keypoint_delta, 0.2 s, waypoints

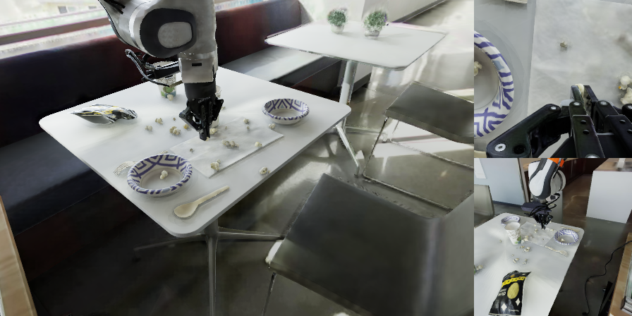R -91 407 683, 0 100 0, 66 0 75, 8. Camera 473, -1 58 82, 100 2 0

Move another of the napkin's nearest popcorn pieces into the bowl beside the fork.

R462482449503499503497499496
